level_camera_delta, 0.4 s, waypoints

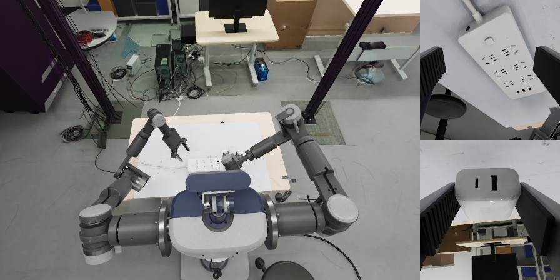R 128 1167 654, 4 70 71, -99 -5 11, 48. L -152 1125 616, 37 91 -19, 44 0 90, 73. Camera 1236, 0 84 54, 100 1 0

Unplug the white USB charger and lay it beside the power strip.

R504540502500496495456 L500500500500500500502
